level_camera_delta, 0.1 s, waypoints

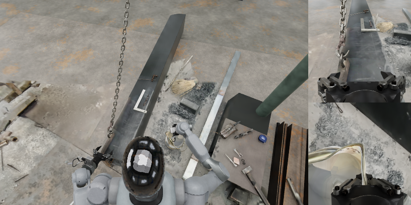R 166 1356 638, -14 91 38, -21 -41 89, 9. L -343 1225 432, 26 57 78, 95 -1 -31, 97. Camera 1382, 0 82 57, 100 0 0

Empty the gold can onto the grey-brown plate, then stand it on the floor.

R471541491489495495491
